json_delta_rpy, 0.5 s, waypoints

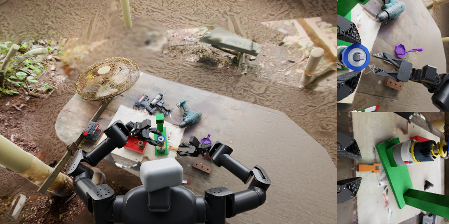R 442 -118 26, 30 71 -64, 93 -38 1, 36. L 450 7 175, 5 -77 -64, -100 -6 -1, 54. Camera -123 -17 1357, 55 -2 -83, 0 -100 2

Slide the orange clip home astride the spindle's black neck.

{"right": {"position": {"x": -0.4, "y": 0.1, "z": -0.2}, "grip": 0.38}, "left": {"position": {"x": 0.8, "y": 0.8, "z": -17.6}, "rotation": {"roll": 0.4, "pitch": 0.4, "yaw": 0.9}, "grip": 0.14}}
